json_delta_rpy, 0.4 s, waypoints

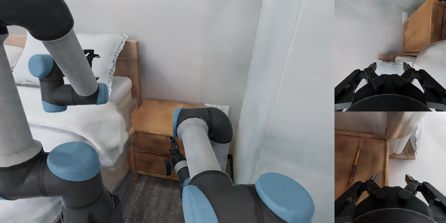R 544 113 471, 85 52 10, -12 1 99, 85. L 477 436 895, 94 -14 -31, -31 4 -95, 84. Camera -355 -80 1202, 84 20 -50, 23 -97 0

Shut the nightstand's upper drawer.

{"done": true}
